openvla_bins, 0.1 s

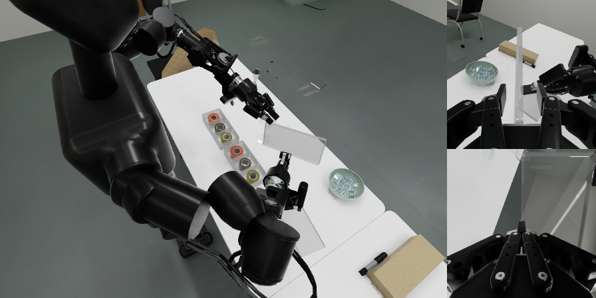R 228 25 785, 46 -51 73, -1 -82 -57, 2. L 170 -105 764, 67 73 -12, -61 46 -64, 41. Camera 846, 0 -57 -82

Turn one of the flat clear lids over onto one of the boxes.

128 128 128 128 128 128 0 133 133 127 128 128 128 117
